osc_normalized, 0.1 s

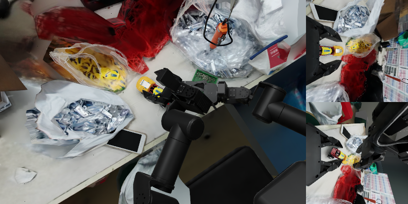R 480 -11 91, 55 79 -25, 82 -57 0, 49. L 553 53 131, 66 32 -69, 44 -90 0, 77. Camera 291 204 1419, 15 -9 -98, -52 -85 0

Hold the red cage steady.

done
